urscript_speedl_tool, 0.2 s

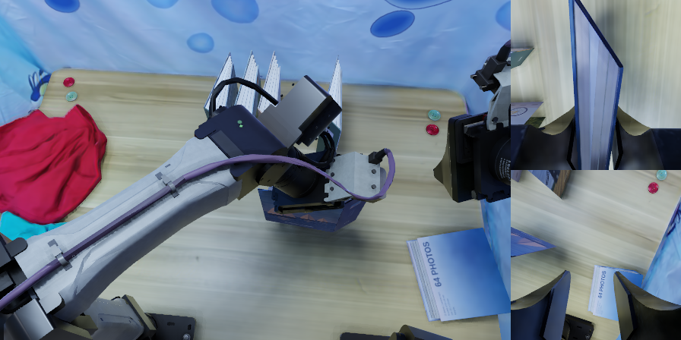R 254 457 184, -17 77 61, 97 1 26, 46. L 65 561 171, 56 83 -7, -13 0 -99, 25. Camera 730, -4 93 37, 100 4 0

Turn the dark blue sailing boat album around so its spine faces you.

speedl(in_tool([0.000, 0.000, 0.000, 0.00, 0.00, 0.00]), a=5) # right
rq_move(123) # right
speedl(in_tool([-0.018, -0.001, 0.024, 0.01, -0.04, -0.01]), a=5) # left
rq_move(255) # left
